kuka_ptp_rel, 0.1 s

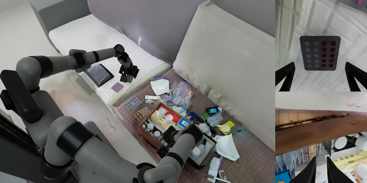R joints -57 62 -62 -84 -82 -68 2, 385 -284 132, -4 32 -95, -8 94 32, 16. L joints -45 15 -25 -38 -82 -52 -52, 552 233 11, 8 5 -100, -52 86 0, 77. Camera 69 -431 1042, 36 43 -83, 77 -64 0

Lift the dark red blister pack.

R: PTP_REL {A1 -0.02, A2 0.70, A3 1.25, A4 -0.82, A5 1.50, A6 -0.48, A7 -0.68}
R: GRIP(24.2)
L: PTP_REL {A1 0.42, A2 -0.35, A3 1.52, A4 -0.08, A5 -1.41, A6 -0.50, A7 -0.05}
L: GRIP(78.0)
